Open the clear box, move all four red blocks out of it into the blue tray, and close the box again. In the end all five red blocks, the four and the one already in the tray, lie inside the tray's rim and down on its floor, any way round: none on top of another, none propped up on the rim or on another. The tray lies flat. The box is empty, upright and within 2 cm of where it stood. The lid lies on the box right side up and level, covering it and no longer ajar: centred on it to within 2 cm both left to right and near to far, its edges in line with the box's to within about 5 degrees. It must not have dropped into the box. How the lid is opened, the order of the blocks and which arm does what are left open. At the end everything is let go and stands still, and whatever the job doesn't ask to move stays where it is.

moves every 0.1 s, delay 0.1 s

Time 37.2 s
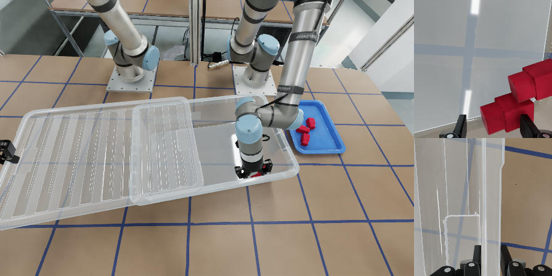C560 R356629297500600500402500481023 L561671298533592480594470515062

L501481502500498502506
L505472504500496505506
L509469508500492509517
L511469511501488512517
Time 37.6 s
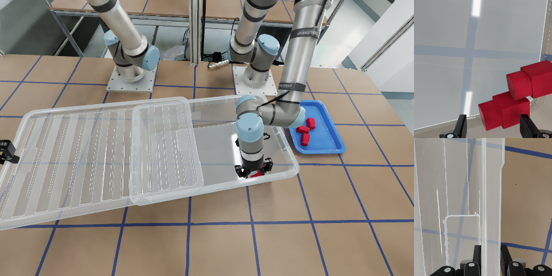C560 R356629297500600500402500481023 L561668299532593481594471516063

L509477510501490510514
L506484508501492508511
L503490505500495504506
L501493502500498502500
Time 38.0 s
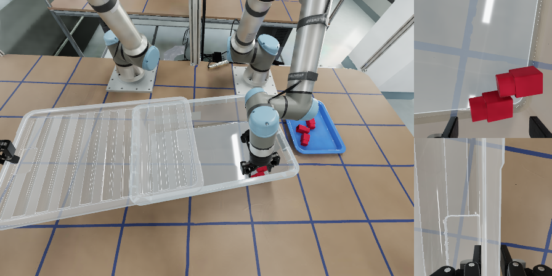C560 R356629297500600500402500481023 L564663301525595484595479524079

L500495501
L500496500
L500497500
L500498499
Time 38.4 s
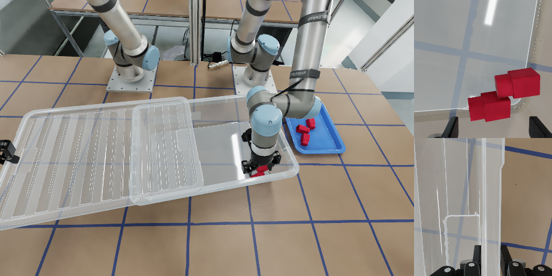C560 R356629297500600500402500481023 L564662302524596485595480525079

hold
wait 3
L500509498500502500500
L501519497501504500500
L503527495501504500500
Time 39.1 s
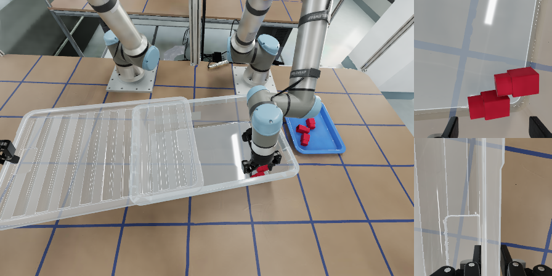C560 R356629297500600500402500481023 L564662302524596484595480524079

L505534496
L506534496
L506532497
L505525498
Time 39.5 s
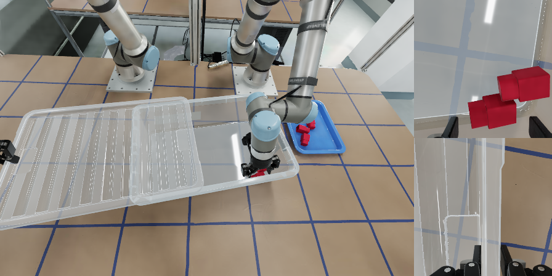C560 R356629297500600500402500481023 L565668300524596484596480522079

L503518499
L502511500500500500460
L501506501500499500460
L500502502500499500460
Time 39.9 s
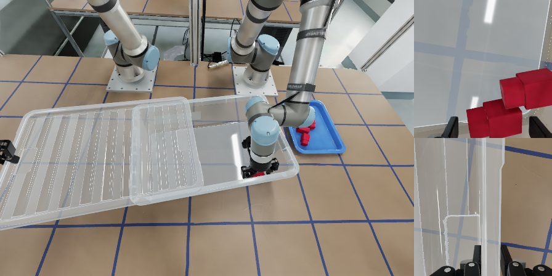C560 R356629297500600500402500481023 L566673300524596484596480521079

L499500502
L499499502501500500460
L499499501501500500460
L499499501501500500460
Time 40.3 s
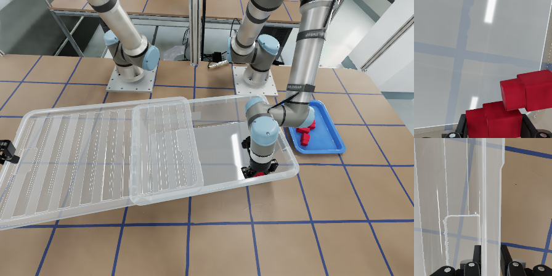C560 R356629297500600500402500481023 L566673300524596484595480522059

L499499501501500500460
hold
hold
hold
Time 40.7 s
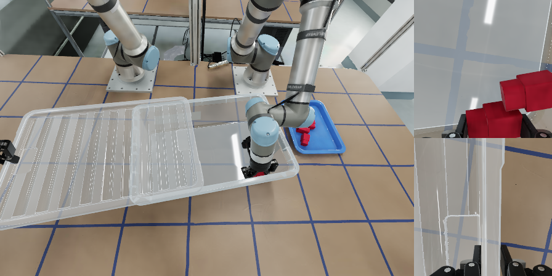C560 R356629297500600500402500481023 L566673300524596484595480522059

hold
L497485502
L494471504
L492445504
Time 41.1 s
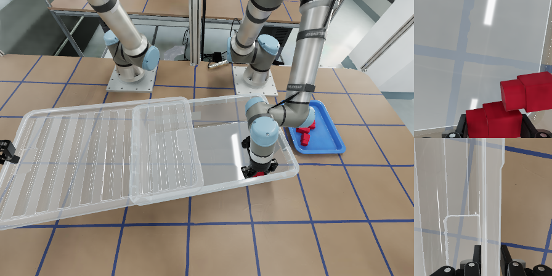C560 R356629297500600500402500481023 L565672300524596485595479522059

L491423504
L493406503
L496396502
L502391504
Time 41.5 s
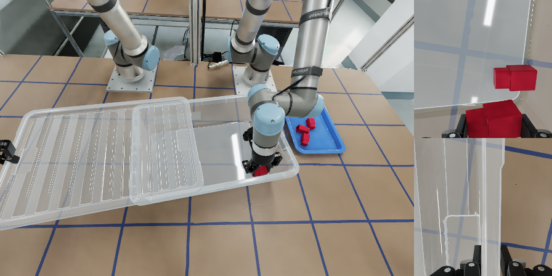C560 R356629297500600500402500481023 L563657301524596485595480522059

L508389505
L525400512
L541412519
L562438528
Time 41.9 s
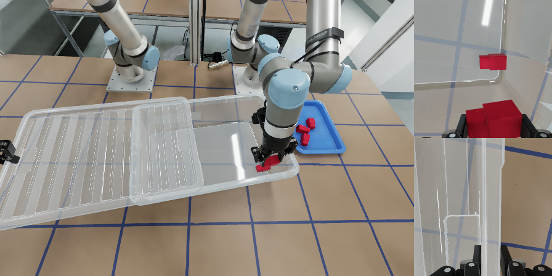C560 R356629297500600500402500481023 L565632303524596485595479522059

L578461535
L589486541
L595505544
L596520544
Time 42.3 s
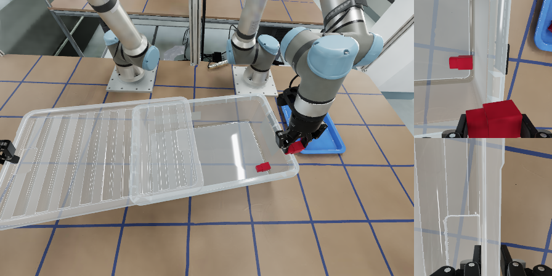C560 R356629297500600500402500481023 L582620310524596485595480522059

L596530545
L595538544
L593544544499500500490
L591549543
